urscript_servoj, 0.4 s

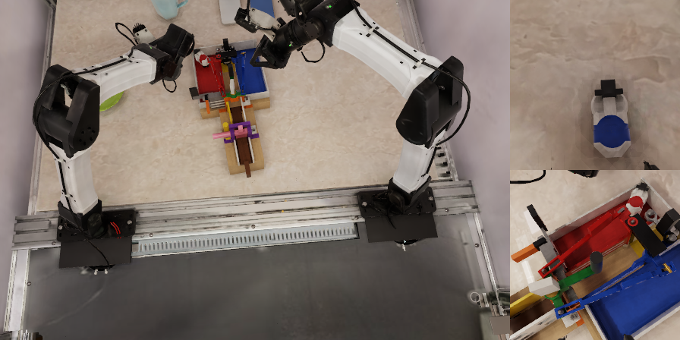R joints 37 110 102 -49 -25 -18, 348 -52 196, 14 63 -76, 90 -41 -17, 33. L joints -33 122 85 -30 -40 -55, 452 234 50, 60 38 -71, 51 -86 -3, 57. Camera -143 -11 912, 28 -2 -96, -8 -100 0
servoj([0.6468, 1.9190, 1.7853, -0.8613, -0.4326, -0.3109]) # right
rq_move(166) # right
servoj([-0.5823, 2.1276, 1.4750, -0.5263, -0.7052, -0.9626]) # left
rq_move(102) # left

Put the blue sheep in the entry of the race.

servoj([0.6468, 1.9190, 1.7853, -0.8637, -0.4325, -0.3109]) # right
rq_move(167) # right
servoj([-0.5515, 2.1783, 1.5137, -0.4481, -0.6787, -0.9134]) # left
rq_move(101) # left
